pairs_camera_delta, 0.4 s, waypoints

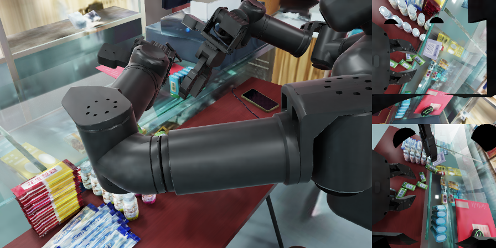R 6 -91 1051, -47 77 44, 50 -18 85, 61. L -148 -52 973, -26 49 83, 28 -78 56, 56. Camera 694, 0 -82 -57

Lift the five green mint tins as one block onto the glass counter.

R: position x=+22 y=-5 z=-3 rotation rx=+5.2 ry=+5.3 rz=-2.7 grip=+1 | L: position x=+2 y=+7 z=-16 rotation rx=-9.2 ry=+17.7 rz=+20.2 grip=+1
